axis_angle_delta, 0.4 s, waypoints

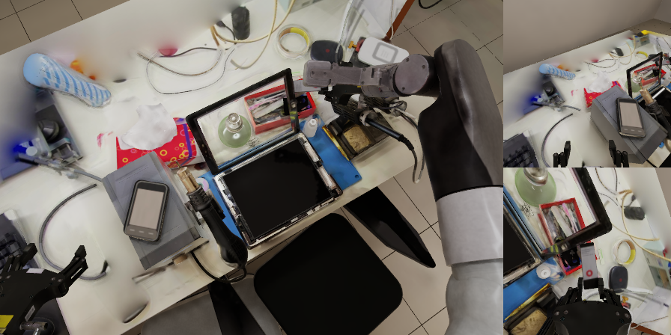R 598 -490 108, 50 24 -83, 84 -35 41, 28. L 405 72 242, 66 -26 -71, -36 -93 0, 69. Camera 325 -200 756, 22 -11 -97, -32 -95 3

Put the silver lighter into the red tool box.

right position: 0.0 1.4 -1.0; rotation: -0.03 -0.08 1.00 4.2; gripper: 1.2
left position: 0.0 0.0 0.0; gripper: 6.9
